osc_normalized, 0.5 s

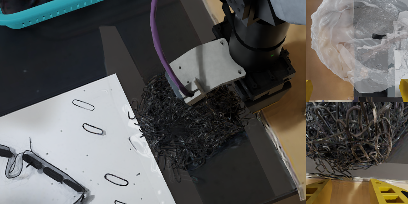R 256 -254 31, -1 3 -100, 100 8 -1, 38. L 275 347 309, 50 0 -87, 1 -100 0, 93. Camera -61 -3 889, 36 -15 -92, -38 -92 0

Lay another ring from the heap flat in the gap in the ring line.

[0.002, 0.012, -0.067, 0.000, 0.000, 0.000, 0.18, 0.000, 0.000, 0.000, 0.000, 0.000, 0.000, -1.00]
